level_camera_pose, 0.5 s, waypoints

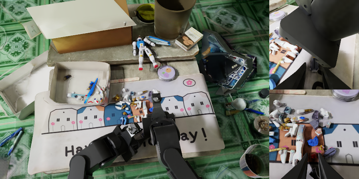R 67 774 300, -10 77 63, 99 0 16, 20. L 24 770 235, 73 50 47, 54 0 -84, 30. Camera 787, 0 88 47, 100 0 0
R517693325490577563599500516020 L506692309573550547554500416030

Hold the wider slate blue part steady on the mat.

R516694325490577563599499517019 L506693309573550547554500416030
